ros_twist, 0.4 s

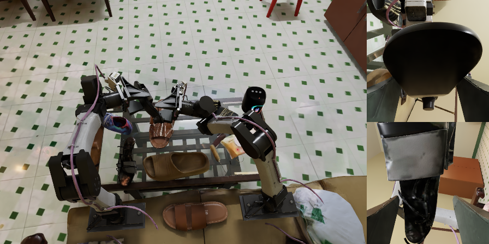R 338 124 251, 13 96 25, 0 26 -97, 72. L 373 167 274, 40 -89 -21, 0 -23 97, 71. Camera -134 48 964, 50 -3 -87, -7 -100 -1

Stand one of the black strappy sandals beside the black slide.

right_twist: {linear: {x: -0.014, y: 0.029, z: 0.008}, angular: {x: 0.00, y: 0.01, z: -0.01}}
right_gripper: {position: 0.072}
left_twist: {linear: {x: 0.000, y: 0.000, z: 0.000}, angular: {x: 0.00, y: 0.00, z: 0.00}}
left_gripper: {position: 0.031}
